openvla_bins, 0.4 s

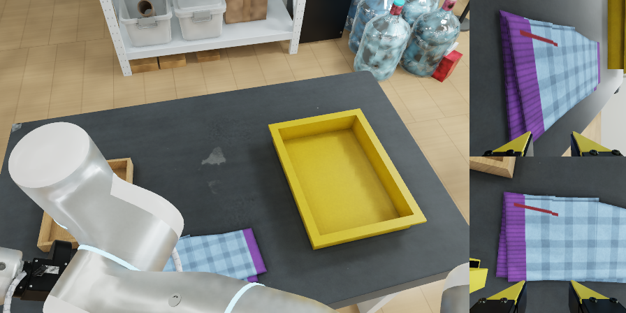R -182 217 730, 5 57 82, 95 -28 13, 30. L -259 287 774, 82 27 51, 56 -55 -62, 25. Camera 862, 0 -59 -81

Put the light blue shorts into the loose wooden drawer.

164 109 125 121 108 148 116 131 120 127 122 96 148 88
